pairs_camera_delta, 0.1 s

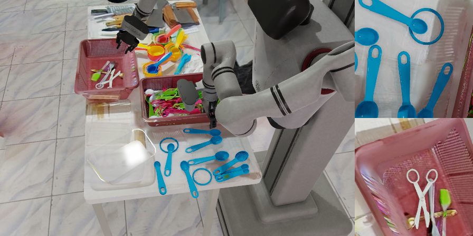R -218 -282 1322, -47 51 72, -84 -50 -19, 31. L 109 -2 1143, 3 53 85, -30 -81 51, 63. Camera 963, 1 -66 -75

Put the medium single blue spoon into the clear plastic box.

R: position x=+0 y=+0 z=+0 rotation rx=+0.1 ry=+0.1 rz=+0.0 grip=-1 | L: position x=+13 y=+19 z=-12 rotation rx=-5.6 ry=-0.1 rz=-2.1
